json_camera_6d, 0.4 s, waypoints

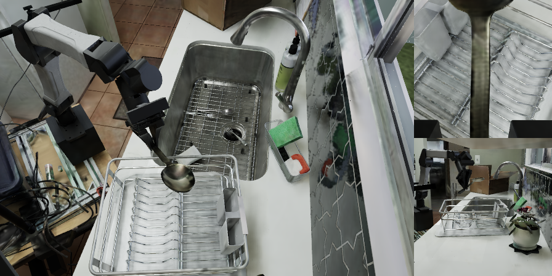R -147 20 774, 33 90 28, -85 42 -33, 14. Camera 1093, 0 -59 -81
{"arm": {"position": [-0.147, 0.020, 0.774], "rotation": [0.410, 0.129, -0.903, -0.848, 0.417, -0.325], "gripper": 0.014}}

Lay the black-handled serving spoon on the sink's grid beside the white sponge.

{"arm": {"position": [-0.094, -0.091, 0.884], "rotation": [0.458, 0.174, -0.872, -0.828, 0.439, -0.348], "gripper": 0.000}}
